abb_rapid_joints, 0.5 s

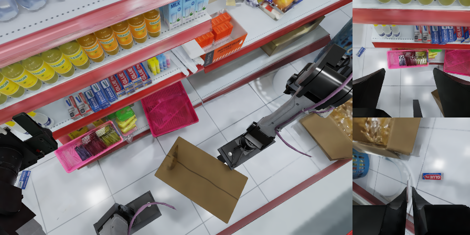R joints -72 103 38 1 45 91, 11 -617 404, -58 -51 -63, -25 85 -45, 7. L joints 17 58 76 -51 14 10, 276 319 732, 84 1 -54, 1 -100 -1, 87. Camera 14 59 1154, 30 -17 -94, -50 -87 0
T_ROB_R: MoveAbsJ [-72.2,103.0,38.1,0.9,45.3,91.5], vmax, fine, tool0;
T_ROB_R: g_MoveTo 7.2;
T_ROB_L: MoveAbsJ [17.4,58.2,75.8,-51.1,14.0,9.8], vmax, fine, tool0;
T_ROB_L: g_MoveTo 87.0;

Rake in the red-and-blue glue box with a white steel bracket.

T_ROB_R: MoveAbsJ [-59.7,85.5,27.2,5.7,49.0,101.1], vmax, fine, tool0;
T_ROB_R: g_MoveTo 0.0;
